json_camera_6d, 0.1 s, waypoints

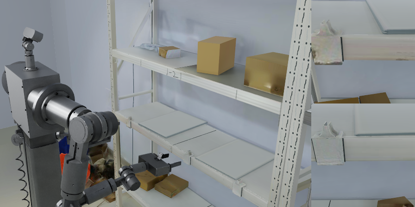R 91 299 1825, 81 -10 57, 58 28 -77, 96. L -280 120 2317, 81 -10 58, 58 28 -77, 96. Base. Camera 961, 0 -94 -34
{"right": {"position": [0.091, 0.299, 1.825], "rotation": [0.088, -0.954, -0.288, 0.576, 0.285, -0.766], "gripper": 0.096}, "left": {"position": [-0.280, 0.120, 2.317], "rotation": [0.086, -0.956, -0.282, 0.580, 0.278, -0.766], "gripper": 0.096}, "base": [0.000, 0.000, 0.000]}

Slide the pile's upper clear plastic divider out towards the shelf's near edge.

{"right": {"position": [0.092, 0.300, 1.826], "rotation": [0.088, -0.954, -0.288, 0.576, 0.285, -0.767], "gripper": 0.096}, "left": {"position": [-0.281, 0.120, 2.317], "rotation": [0.088, -0.956, -0.281, 0.580, 0.278, -0.766], "gripper": 0.096}, "base": [0.008, 0.013, 0.002]}
